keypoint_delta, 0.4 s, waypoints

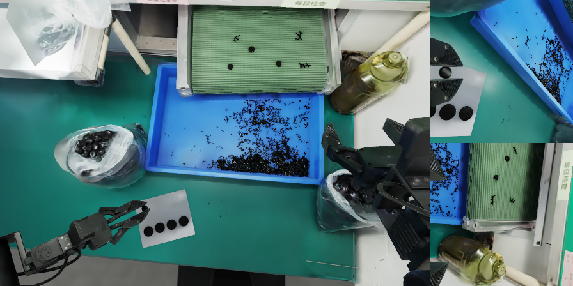R 263 492 140, 5 62 78, 100 -10 2, 103. L -262 698 -60, 63 69 36, 51 -1 -86, 16. Camera 791, -7 98 19, 100 7 0

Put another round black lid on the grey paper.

R500500500 L477558484496501505513500481
